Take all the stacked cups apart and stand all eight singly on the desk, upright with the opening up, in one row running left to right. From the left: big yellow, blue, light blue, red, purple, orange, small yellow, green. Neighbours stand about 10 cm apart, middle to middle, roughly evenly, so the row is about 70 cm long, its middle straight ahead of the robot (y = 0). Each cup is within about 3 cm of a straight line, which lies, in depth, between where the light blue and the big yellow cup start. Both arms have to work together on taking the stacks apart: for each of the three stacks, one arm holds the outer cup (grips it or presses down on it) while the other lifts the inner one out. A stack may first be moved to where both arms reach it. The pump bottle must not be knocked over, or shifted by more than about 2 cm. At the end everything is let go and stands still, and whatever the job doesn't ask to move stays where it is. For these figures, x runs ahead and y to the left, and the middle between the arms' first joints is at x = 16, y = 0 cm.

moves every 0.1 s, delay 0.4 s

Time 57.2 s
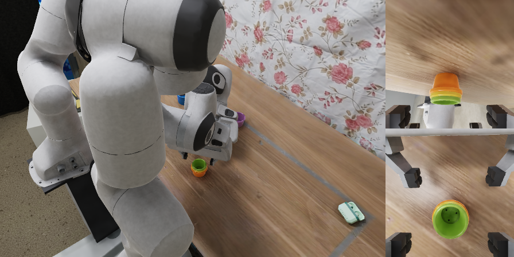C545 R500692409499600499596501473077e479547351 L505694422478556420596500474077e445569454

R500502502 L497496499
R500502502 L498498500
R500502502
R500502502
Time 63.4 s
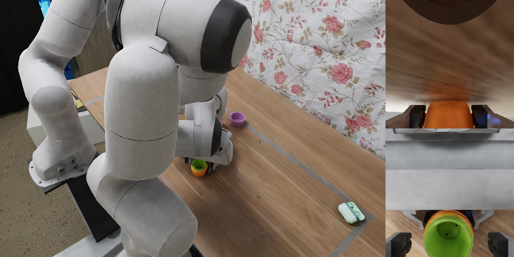C545 R501700411500600500596500473077e490551360 L501707411478557421596500473045e450575453

hold
R500499500
R500498500
R500498500
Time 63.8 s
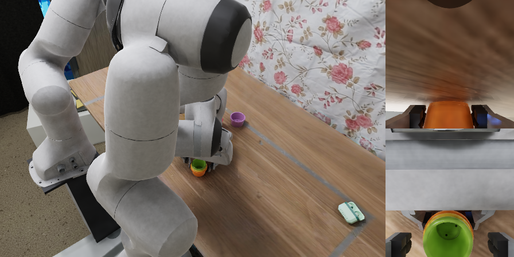C545 R501699411500600500596500473077e490551360 L501707411478557421596500473046e450575453

R500498500
R500498500
R500498500
R500498500
R501498500
R501498499
R501498499
R501498499
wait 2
R500500498
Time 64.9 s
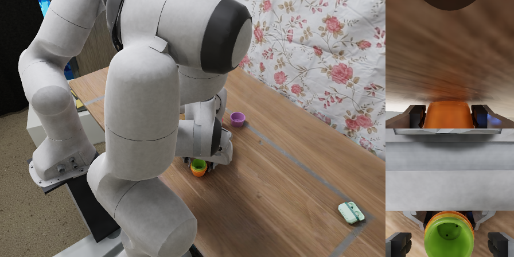C545 R501699411500600500596500473077e490551359 L500707411478557421596500473046e450575453

R500500497
R500500497
R500500497
hold
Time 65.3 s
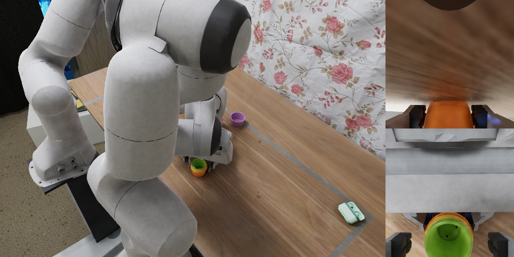C545 R501699412500600501596500472077e490551359 L500707411478557421596500473046e450575453

hold
hold
hold
hold
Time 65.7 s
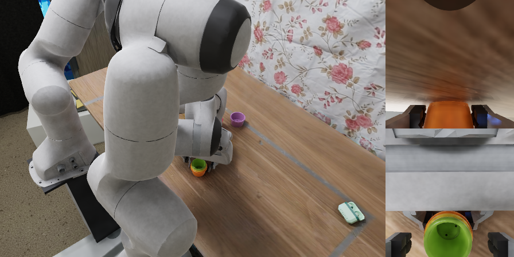C545 R501699411500600500596500473077e490551359 L500707411478557421596500473046e450575453

R500500501500500500495
R500500501500500500495
R500500501500500500494
R500500500500500500494
R500500500500500500495
R500500500500500500494
R500500500500500500494
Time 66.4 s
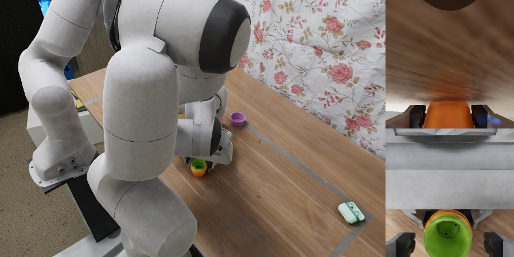C545 R501699411500600500596500473070e489551359 L500707411478557421596500473046e450575453

R500500500500500500494
R500500500500500500494
R500500500500500500494
R500500500500500500494
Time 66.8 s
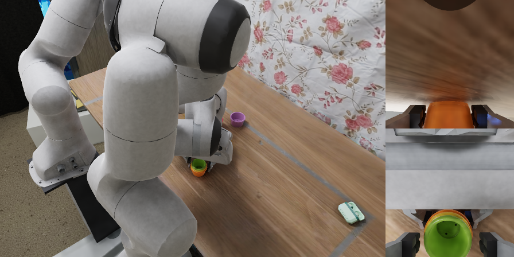C545 R501699411500600500596500473060e489551359 L500707411478557421596500473046e450575453

R500500500500500500495
R500500500500500500495
R500498500500500500507
R500495500
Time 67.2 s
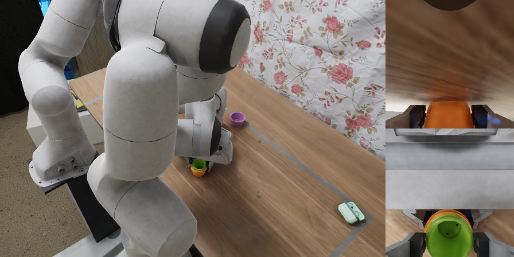C545 R501699411500600500596500473048e489551359 L500707411478557421596500473046e450575453

R500490500
R500486500
R501479499
R501473497
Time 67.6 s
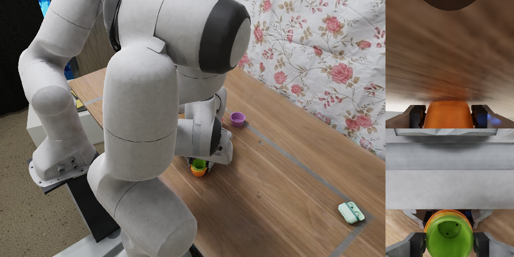C545 R501699411500600500596500473047e489551359 L500707411478557421596500473046e450575453

R501470496
R500468494
R500477494
R501485495
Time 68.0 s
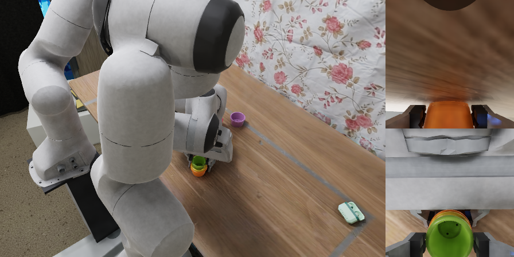C545 R501695412498600500596502472047e485549355 L500707411478557421596500473046e450575453

R500493497
R499498498
R498500500
R497500501
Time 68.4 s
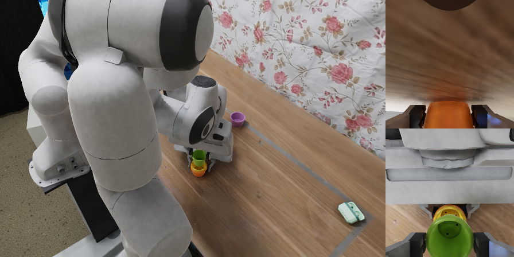C545 R501688411498600500596502472047e475546349 L500707411478557421596500473046e450575453

R498500501
R498500501
hold
hold
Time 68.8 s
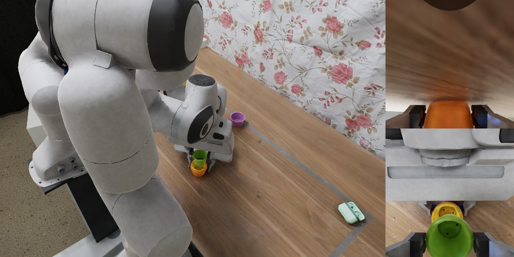C545 R501686410500600500596500473047e472545347 L500707411478557421596500473046e450575453

hold
hold
hold
hold
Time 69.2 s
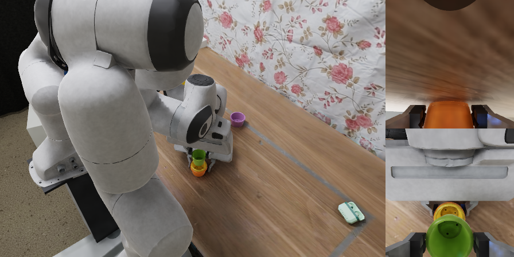C545 R500686410500600500596500474047e472545347 L500707411478557421596500473046e450575453

hold
hold
R509501498500498500500
R518501495500496500500
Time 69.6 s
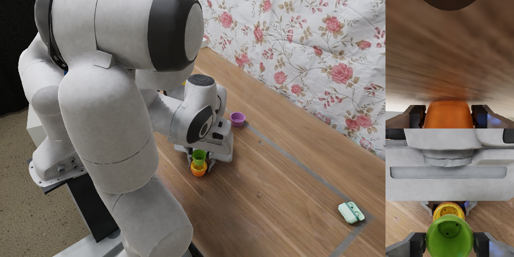C545 R501686410500600500596500473047e472545347 L500707411478557421596500473046e450575453

R532502491500492500500
R542503489500489500500
R540504490500490500500
R542505491500488500500
R543507493500485500500
R540508495500485501500
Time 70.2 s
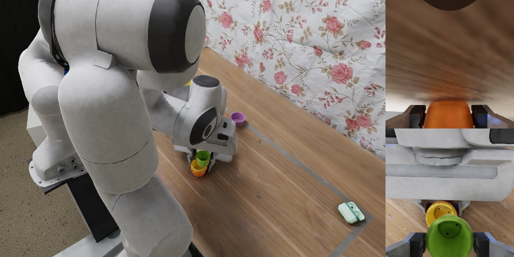C545 R505686408500600500597500478047e473545347 L500707411478557421596500473046e450575453

R544509495500484501500
R547510494500483501500
R541510496500485501500
R543510495500484502500
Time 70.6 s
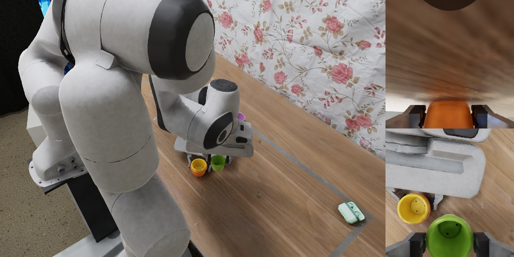C545 R517686404501600500599499489047e477545346 L500707411478557421596500473046e450575453

R545510495500482502500
R539510496500484501500
R543510495499483501500
R545511494499482501500
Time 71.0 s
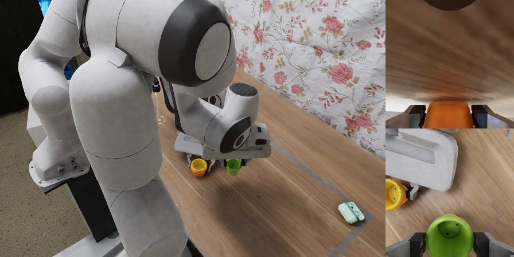C545 R528686400501600500600499505047e483546346 L500707411478557421596500473046e450575453

R540510495499485502500
R543510493499484502500
R546510492499483502500
R541510494499484502500
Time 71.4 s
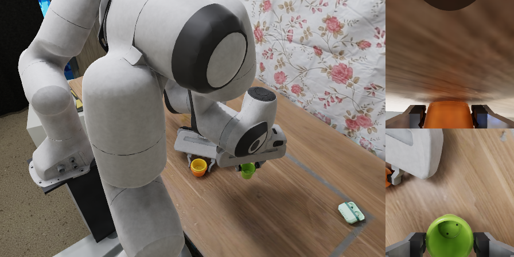C545 R539687398501600501598498521047e489547347 L500707411478557421596500473046e450575453

R545510492499484502500
R547511492499483501500
R544511493499485501500
R547513491498486501500
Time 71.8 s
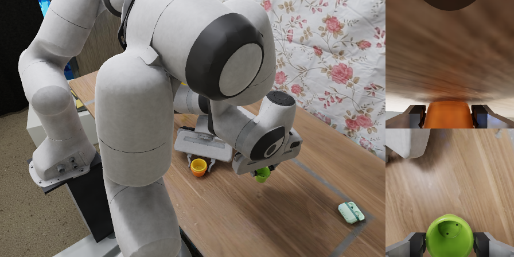C545 R550688395501600501593498536047e495549347 L500707411478557421596500473046e450575453

R546515492498486502500
R545516492499487502500
R540519494499489502500
R533521495499492502500
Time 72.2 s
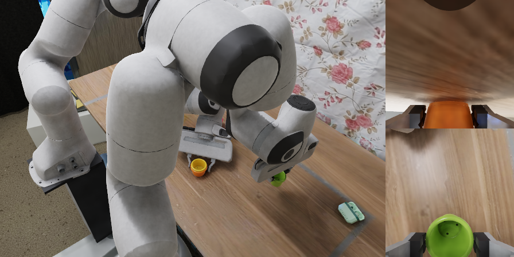C545 R561689391501600501587498549047e501551346 L500707411478557421596500473046e450575453

R526521497499493501500
R521519499499495501500
R516518501499496501500
R513517501
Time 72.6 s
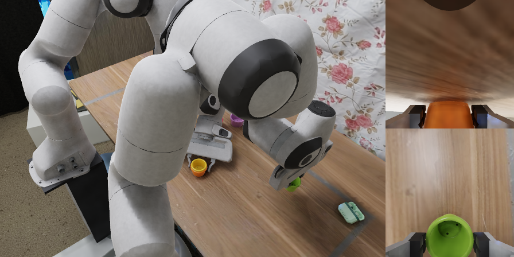C545 R572691388501600501581499559047e508554345 L500707411478557421596500473046e450575453

R511517501
R510516501
R510515502
R509515503
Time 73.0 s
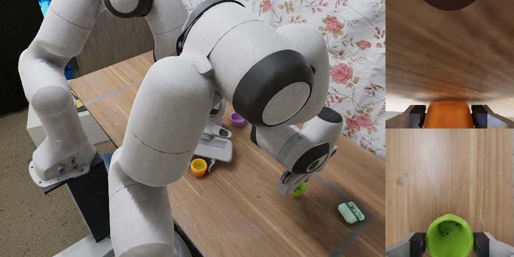C545 R576695387500600500578500562047e513557346 L500707411478557421596500473046e450575453

R509513503
R509511504
R509509504
R509507504
